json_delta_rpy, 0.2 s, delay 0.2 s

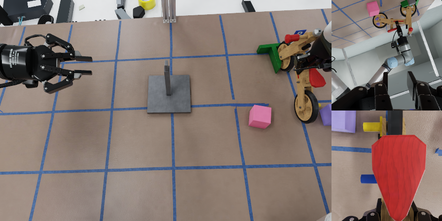R 616 -472 127, 4 0 -100, -8 100 -1, 37. L 492 188 377, 6 -97 -24, 94 -3 33, 30. Camera 179 -17 801, 41 4 -91, -2 -100 -6

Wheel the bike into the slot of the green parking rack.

{"right": {"position": {"x": 0.5, "y": -0.6, "z": 1.6}, "rotation": {"roll": -0.1, "pitch": -0.1, "yaw": 0.0}, "grip": 0.00}}
